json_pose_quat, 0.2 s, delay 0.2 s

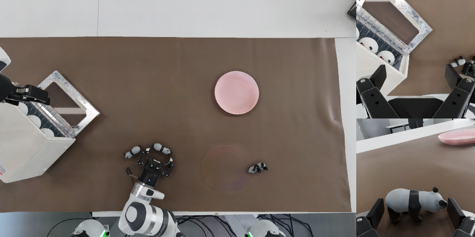R 411 63 20, 90 -38 -21, -41 -90 -16, 88. L 556 413 325, -9 -2 -100, -1 -100 2, 88. Camera 448 -7 879, 11 0 -99, 0 -100 0
{"right": {"position": [0.411, 0.063, 0.020], "rotation": [0.074, 0.747, -0.215, 0.625], "gripper": 0.088}, "left": {"position": [0.556, 0.413, 0.325], "rotation": [0.010, 0.999, -0.003, -0.047], "gripper": 0.088}}

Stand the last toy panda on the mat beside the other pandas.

{"right": {"position": [0.413, 0.059, 0.025], "rotation": [0.077, 0.744, -0.219, 0.627]}}
